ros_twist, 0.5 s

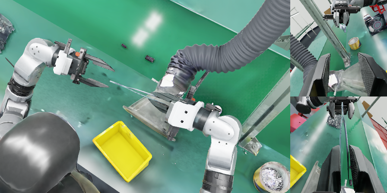R 281 -60 317, -4 99 -15, 84 12 53, 10. L 264 61 315, 19 -98 -7, -85 -13 -52, 35. Camera 14 -213 964, 36 24 -90, 55 -83 0

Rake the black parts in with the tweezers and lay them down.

right_twist: {linear: {x: 0.000, y: 0.000, z: 0.000}, angular: {x: 0.00, y: 0.00, z: 0.00}}
right_gripper: {position: 0.000}
left_twist: {linear: {x: -0.012, y: -0.043, z: 0.032}, angular: {x: 0.00, y: 0.00, z: 0.01}}
left_gripper: {position: 0.034}
